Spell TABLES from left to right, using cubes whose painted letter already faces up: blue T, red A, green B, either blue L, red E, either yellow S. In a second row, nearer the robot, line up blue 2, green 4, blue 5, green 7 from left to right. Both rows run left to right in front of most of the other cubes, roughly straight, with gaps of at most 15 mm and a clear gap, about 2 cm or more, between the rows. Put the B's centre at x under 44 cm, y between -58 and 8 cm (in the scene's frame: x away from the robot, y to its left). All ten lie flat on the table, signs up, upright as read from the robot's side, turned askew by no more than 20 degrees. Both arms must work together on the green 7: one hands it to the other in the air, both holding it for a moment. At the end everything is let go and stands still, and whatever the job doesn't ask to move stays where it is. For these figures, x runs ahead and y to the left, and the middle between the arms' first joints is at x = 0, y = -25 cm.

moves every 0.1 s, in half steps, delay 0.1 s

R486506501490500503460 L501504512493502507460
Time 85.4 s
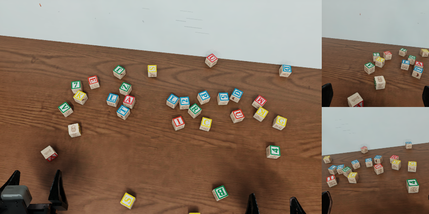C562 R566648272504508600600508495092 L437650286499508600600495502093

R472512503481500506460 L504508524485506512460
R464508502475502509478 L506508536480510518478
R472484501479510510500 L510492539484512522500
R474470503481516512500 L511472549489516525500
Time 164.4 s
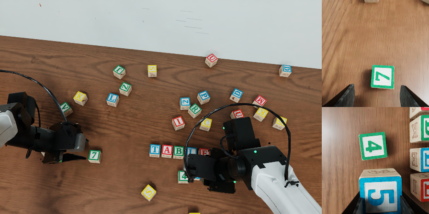C562 R534680292466593511506491599029 L454680308571571503498507400048

hold
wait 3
R500504502 L512504499500504500500
R498508504 L524510496498508500500
R500526502494500499490 L521526494494508501500
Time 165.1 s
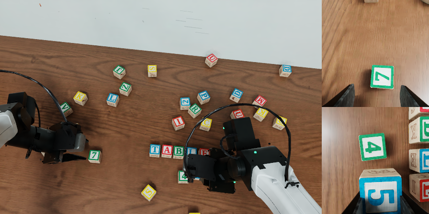C562 R534679292465593512506490599029 L454680307571571503498506400048

R500538500490500499490 L517538494494506499500
R500540498488500497490 L510534497496504500500
R500546496486500497490 L508530499496504500500
R500542496488500497490 L508528499
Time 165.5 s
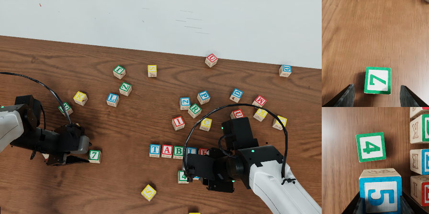C562 R534682292466593510505491599029 L456684306571570499496502400048

R500542498490500499490 L508530499498504500500
R500538498490500499490 L508526501
R502534496490500499490 L508518499
R501534494490500499490 L508518499500504500500
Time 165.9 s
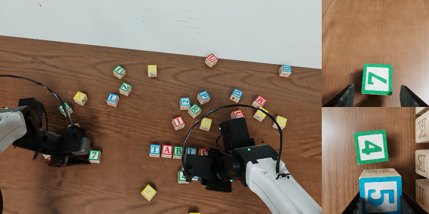C562 R534685293466594508505493600029 L455688306572570497496500400048

R502536496490500499490 L508520499
R501538494490500497490 L508524499498504500500
R501536494490500497490 L508518501
R501528494490500499490 L508512501
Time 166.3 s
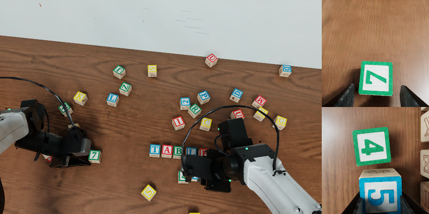C562 R534688293466594507505495600029 L456691306572569496496498400048

R501524494492500499490 L508506503
R502522496492500499490 L508504503
R502522496492500499490 L508504503
R502520496492500499490 L508504503
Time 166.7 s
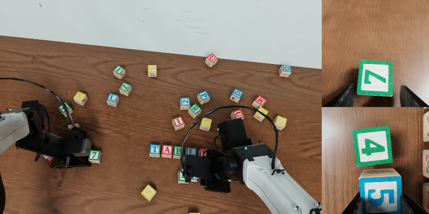C562 R534689292466594506505496600029 L456691306572569496496498400048

R502514498 L506504501
R500504502 L504504500
hold
R500498504
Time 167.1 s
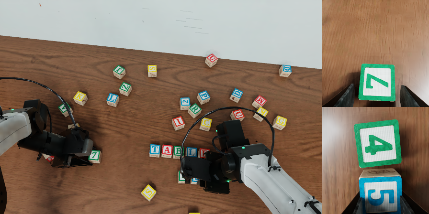C562 R534691291467594503505499600029 L456692306572570495495499400048

R499496506
R499496506
R499496506
R500498504
hold
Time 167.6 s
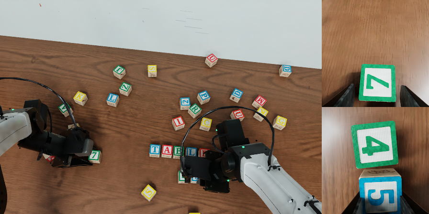C562 R534691292467594503505499600029 L457692306572570495495499400048

hold
hold
R500500500502500500522 L500500498500500500471
R500500500500500500522 L500500498500500500471
R500500498500500500514 L500500500500500500485
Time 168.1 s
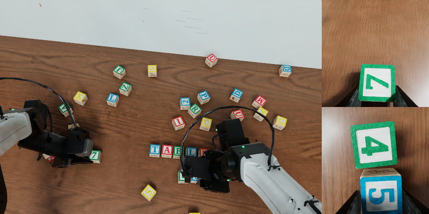C562 R534691292467594503505498600043 L457692306572570495494499400031

L500500500500500500491
L500500500500500500491
L500500500500500500491
R500476498504500500500
R500452500510500501500
R500424504518500502500
R499402510526500503500
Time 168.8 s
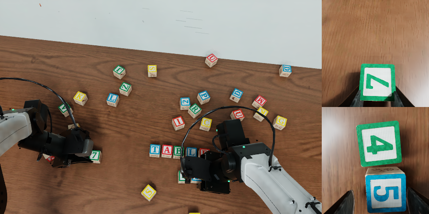C562 R534689291467594503505499600050 L457692306572570495494499400029

R499404510529500505500
R499416508526500503500
R498442504509514505500
R496464500495530507500
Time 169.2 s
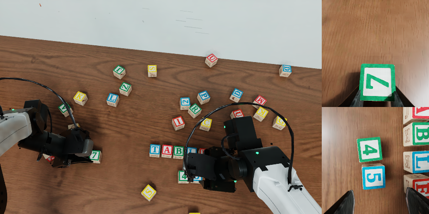C562 R533676292465593514505487599050 L457692306572570495494499400029

R493474507485542508500
R491474511483550508500
R487474513481552508500
R485482512477554508500
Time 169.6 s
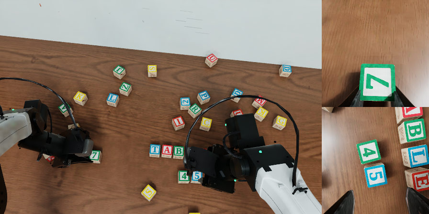C562 R533673292464593513522495597050 L457692306572570495494499400029

R483486512477556506500
R483490512475556507500
R481488512474556505500
R481486514474558505500
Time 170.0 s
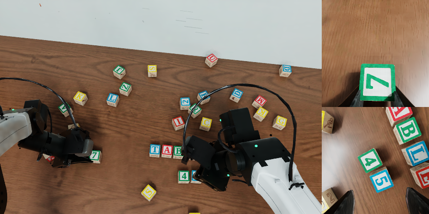C562 R530670293464593510544507589050 L457692306572570495494499400029

R478482516474558505500
R480480516474558503500
R478478518476558502500
R476478519476558502500
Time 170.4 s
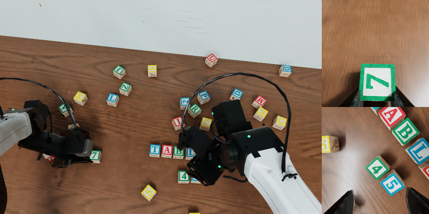C562 R526667294464593506565520574050 L457692306572570495494499400029

R476476519476558500500
R476476519476558500500
R474474519478558498500
R474474521478558498500
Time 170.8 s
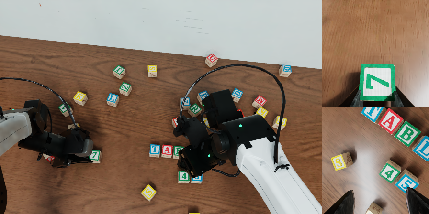C562 R522663296463593503580530552050 L457692306572570495494499400029

R474474521478558498500 L500476500504500502490
R474476523476558496500 L500452502508500501490
R474478521476558496500 L498426504516500502490
R472480523478558496500 L499400506522500504490
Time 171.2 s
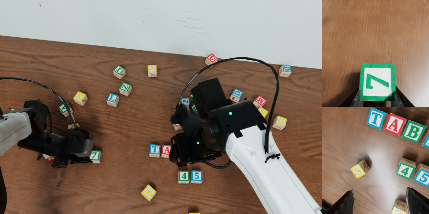C562 R516658298463593500590536526050 L457690306572570496494500400029

R474482521477558494500 L499400506524500504490
R474484519477558494500 L498410504522500504490
R474488519479558494500 L512432499514484501490
R476490519477558494500 L526444495508468497490
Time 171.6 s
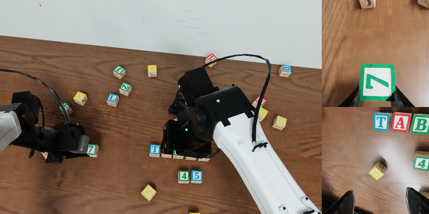C562 R511655300463593497593537499050 L457678307570571504494510401029

R478494516477558492500 L551452485499458492490
R478500516477558492500 L570454477490452485490
R481504512479556492500 L581456468486454481490
R485506512481552492500 L581456464482454480490
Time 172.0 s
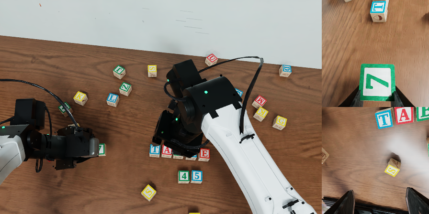C562 R506653301464593494590533471050 L465674305569570520509518402029

R491506511485544491500 L565462469482460482490
R493508509485542491500 L562466476482460484490
R493510509485542491500 L562472482484460484490
R495510507485540491500 L560472482484462486490
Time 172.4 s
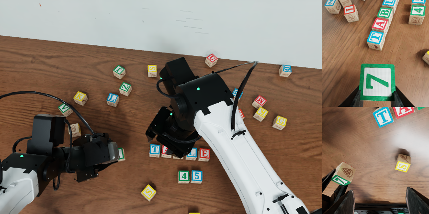C562 R504653302464593494582529451050 L478669300571564529525515404029

R495510507487538491500 L551480489484460486490
R497510506487534491500 L540486500488462485490
R497508506489532493500 L530492503489464487490
R499510508491528493500 L521492504489468489490
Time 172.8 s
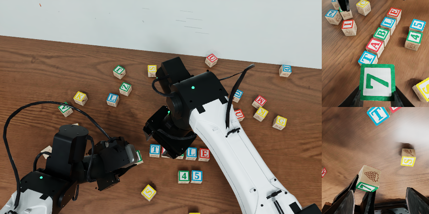C562 R502654302464593492573523436050 L489668298572560536538509408029

R501508506493522493500 L513488507493474493490
R499508506493522493500 L509486511497474490490
R498508504493522493500 L507486513499476490490
R498508504493522493500 L509488511499476488490
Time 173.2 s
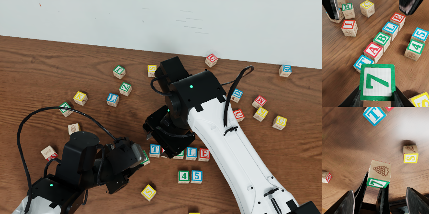C562 R502655302464593492567519428050 L493669298570559540547504412029

R500508504491522493500 L509490511499476488490
R501508506491522493500 L509492511499476488490
R499510506493520495500 L503494510497478490490
R499508506497514494500 L499496510495482494490
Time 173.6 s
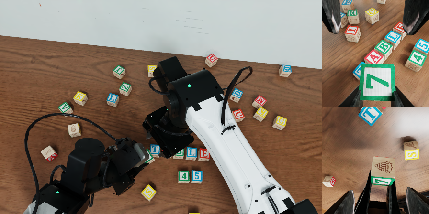C562 R502655302465593490561515422050 L496668298570554546554502416029

R500506504497510494500 L495496509496486496490
R500506502499506494500 L495494509500490498490
R500506504500506496500 L495494509500492498490
R500506504500504496500 L495494509502494500490
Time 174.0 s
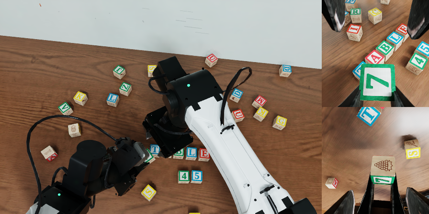C562 R501655302465593490558513420050 L496668299569554548558499418029

R504506504 L497494506
R502506504 L498492504
R502502504 L500492504
L500492502
